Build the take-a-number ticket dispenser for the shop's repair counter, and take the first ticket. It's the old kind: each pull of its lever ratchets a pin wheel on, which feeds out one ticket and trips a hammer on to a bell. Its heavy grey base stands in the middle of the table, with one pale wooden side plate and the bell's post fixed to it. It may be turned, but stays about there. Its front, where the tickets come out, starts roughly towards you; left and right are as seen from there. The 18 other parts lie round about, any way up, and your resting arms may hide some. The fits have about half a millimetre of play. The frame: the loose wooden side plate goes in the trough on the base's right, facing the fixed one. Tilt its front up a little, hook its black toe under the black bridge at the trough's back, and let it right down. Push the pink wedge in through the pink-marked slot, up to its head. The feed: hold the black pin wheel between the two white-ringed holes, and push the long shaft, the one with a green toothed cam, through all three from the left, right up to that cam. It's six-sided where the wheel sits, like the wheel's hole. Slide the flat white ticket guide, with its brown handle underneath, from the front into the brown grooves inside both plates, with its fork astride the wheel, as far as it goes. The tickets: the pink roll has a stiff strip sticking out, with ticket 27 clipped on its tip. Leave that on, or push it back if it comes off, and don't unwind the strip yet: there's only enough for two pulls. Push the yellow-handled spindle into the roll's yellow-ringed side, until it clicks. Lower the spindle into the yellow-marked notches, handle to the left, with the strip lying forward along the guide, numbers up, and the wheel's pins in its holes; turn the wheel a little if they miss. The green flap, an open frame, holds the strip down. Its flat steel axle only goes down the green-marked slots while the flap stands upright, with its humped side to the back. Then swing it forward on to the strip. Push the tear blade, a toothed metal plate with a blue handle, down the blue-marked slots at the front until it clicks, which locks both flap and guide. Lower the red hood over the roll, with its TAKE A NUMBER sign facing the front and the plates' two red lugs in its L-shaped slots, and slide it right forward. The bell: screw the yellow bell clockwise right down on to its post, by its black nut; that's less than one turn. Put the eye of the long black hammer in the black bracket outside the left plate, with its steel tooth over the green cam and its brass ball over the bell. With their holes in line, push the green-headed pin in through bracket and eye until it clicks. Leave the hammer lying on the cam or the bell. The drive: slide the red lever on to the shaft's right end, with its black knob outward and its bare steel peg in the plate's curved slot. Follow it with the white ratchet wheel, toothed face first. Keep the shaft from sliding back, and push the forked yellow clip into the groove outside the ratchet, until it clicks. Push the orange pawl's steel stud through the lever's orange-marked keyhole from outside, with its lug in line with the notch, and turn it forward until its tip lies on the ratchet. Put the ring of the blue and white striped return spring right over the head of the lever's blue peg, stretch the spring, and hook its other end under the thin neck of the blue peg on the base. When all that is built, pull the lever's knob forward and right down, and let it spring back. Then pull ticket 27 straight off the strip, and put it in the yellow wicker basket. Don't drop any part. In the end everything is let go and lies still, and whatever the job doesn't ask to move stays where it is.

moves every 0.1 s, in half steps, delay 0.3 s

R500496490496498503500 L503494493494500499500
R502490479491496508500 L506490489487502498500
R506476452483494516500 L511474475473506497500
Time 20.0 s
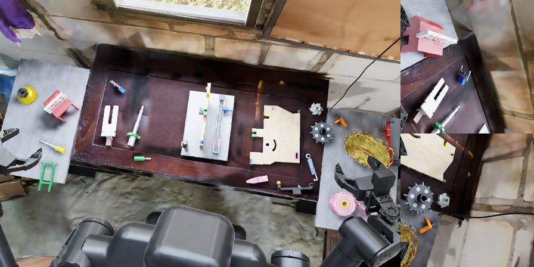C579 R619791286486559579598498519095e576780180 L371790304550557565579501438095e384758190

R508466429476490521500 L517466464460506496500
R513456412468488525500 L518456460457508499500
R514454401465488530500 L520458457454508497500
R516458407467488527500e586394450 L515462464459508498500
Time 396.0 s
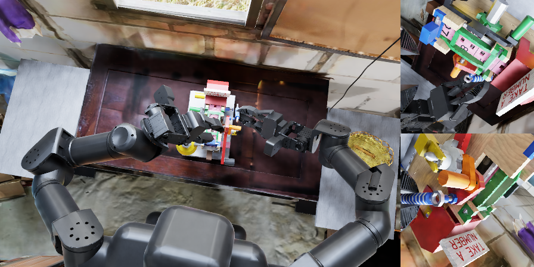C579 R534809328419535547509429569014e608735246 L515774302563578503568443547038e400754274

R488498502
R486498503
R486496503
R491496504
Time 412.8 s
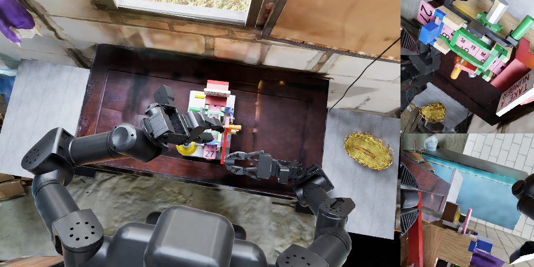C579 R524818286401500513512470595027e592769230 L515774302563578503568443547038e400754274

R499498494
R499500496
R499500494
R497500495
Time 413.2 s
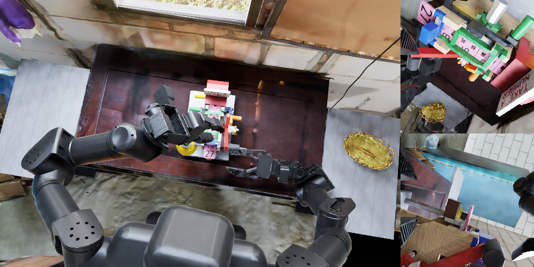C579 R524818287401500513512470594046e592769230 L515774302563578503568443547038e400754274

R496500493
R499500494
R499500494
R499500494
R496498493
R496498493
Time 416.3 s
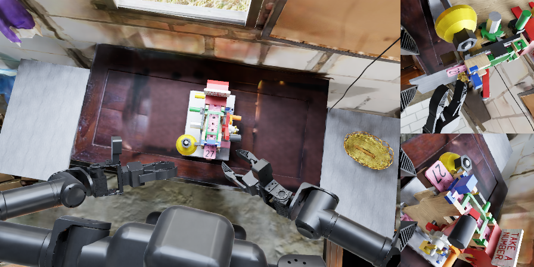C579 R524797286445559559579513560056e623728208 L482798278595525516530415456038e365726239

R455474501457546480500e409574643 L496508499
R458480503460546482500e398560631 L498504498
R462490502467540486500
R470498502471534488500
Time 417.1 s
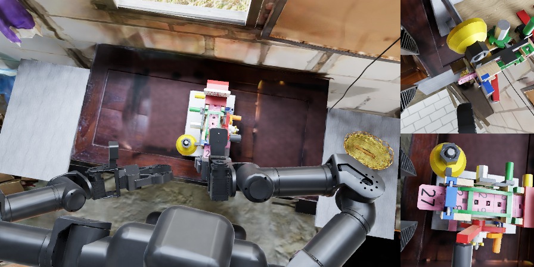C579 R510789285498595531600504495056e598732257 L479804276596522515526417451038e365731238

R499504504
hold
hold
hold
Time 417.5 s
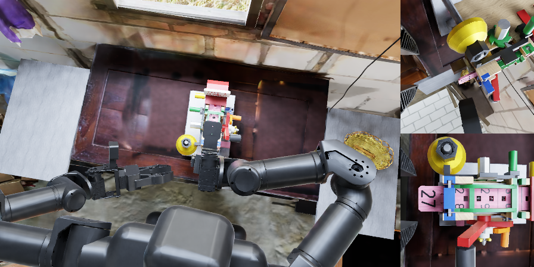C579 R509791285503597525599500488056e592725264 L479804276597521515526417451038e365731238

hold
hold
hold
R499514504
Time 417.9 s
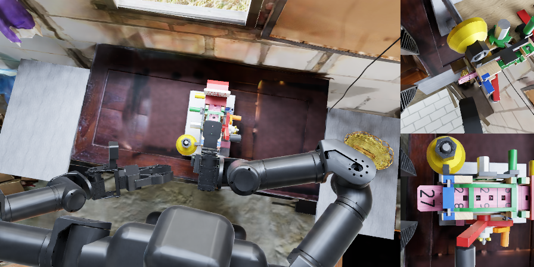C579 R509791285503597525599500488056e592724265 L479804276597522515526417451038e365731238

R500528508502500500500
R502538510e491486508
R504542507e488476513
R507536513501500496500
R506534509
R502528508
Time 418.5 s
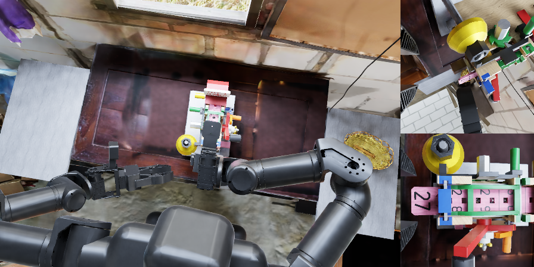C579 R508796287502597526599501488056e591724265 L479804276597522515526417451038e365731238

R503524504e489478508
R500516502e488466511
R505508505
R502504502
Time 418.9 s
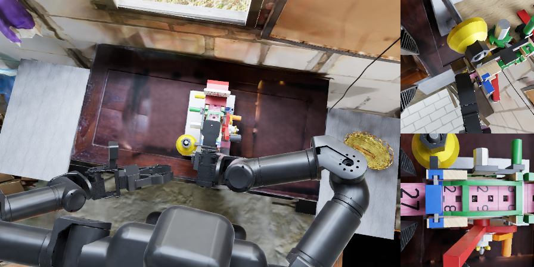C579 R509803289504597526599499487056e589722267 L479804276597522515526417451038e365731238

hold
hold
hold
R500500500500500500495
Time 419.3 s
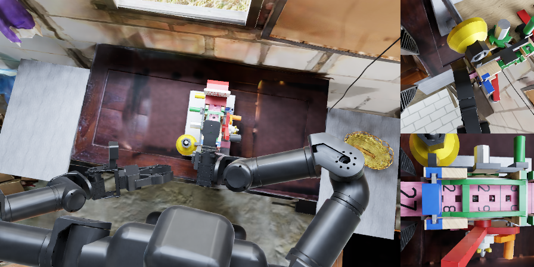C579 R509804289504597526599499488056e587719268 L479804276597522515526417451038e365731238

R500500500500500500495
R500500500500500500490
R500500500500500500490
R500500500500500500490
R500500500500500500490
R500500500500500500490
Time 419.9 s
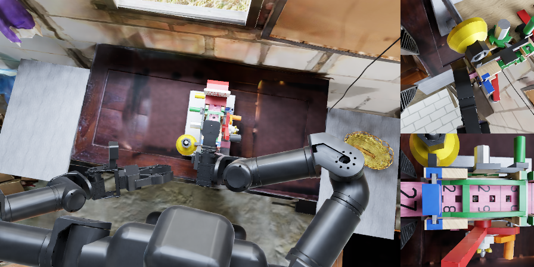C579 R509804289504597526599499488049e587719268 L479804276597522515526417451038e365731238

R500500500500500500490
R500500500500500500490
R500500500500500500490
R500500500500500500495
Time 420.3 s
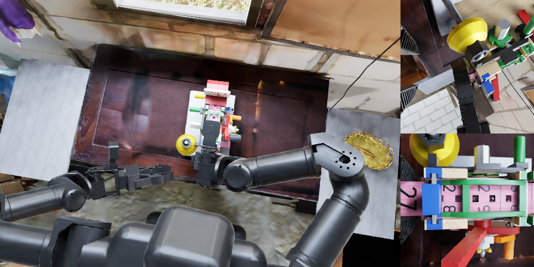C579 R509804289504597526599499488038e587719268 L479804276597522515526417451038e365731238

R500500500500500500495
R500500500500500500495
R500500500500500500505
hold
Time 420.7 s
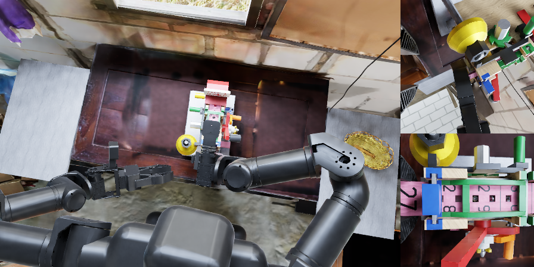C579 R509804289504597526599499488037e587719268 L479804276597522515526417451038e365731238

hold
R499500494
R499500486
R498500480
R497502476e489478508
R498502478e486470509
R500500482
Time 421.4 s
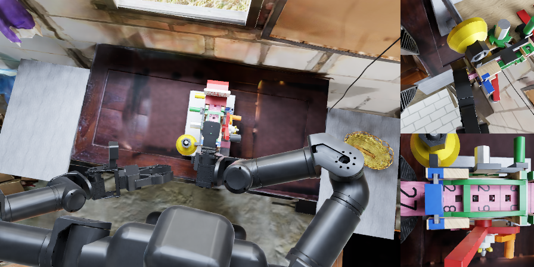C579 R509804288504596526599499487037e587719268 L479804276597522515526417451038e365731238

R501502484
R498502482
R498502482e487480507
R498502482e485476507
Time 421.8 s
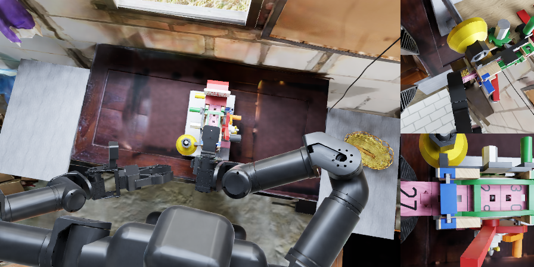C579 R509804285504596526599499487037e585715269 L479804276597522515526417451038e365731238

R500500488
R500500490
R500502492
R501502494
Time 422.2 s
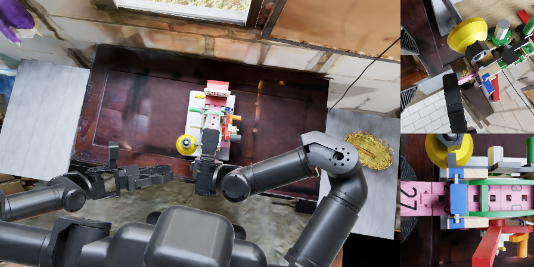C579 R509804283504596526599499487037e584713270 L479804276597522515526417451038e365731238

R501502494
R499502494
R499502494
R501500494
R501500496
R501502496
R501502496
R501502496
R501502496
R501502496
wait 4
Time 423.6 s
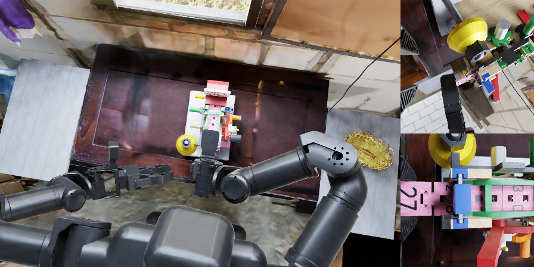C579 R508804282504596526599499487037e584713270 L479804276597522515526417451038e365731238

R499500496
R498500492
R498500492
R498500492e491484504
R498500492e489480506
R500498492
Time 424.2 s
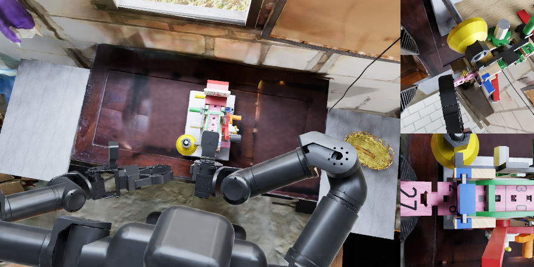C579 R508804281504597526599499488037e583713270 L479804276597522515526417451038e365731238

R501498496
hold
hold
hold
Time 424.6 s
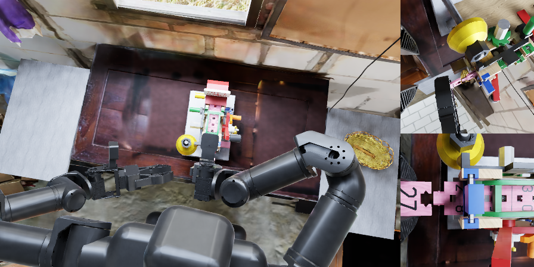C579 R508804279504597525599499488037e582711271 L479804276597522515526417451038e365731238

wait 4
R499494494
R497486486
R495462487
R496440491
R510432500e527452482
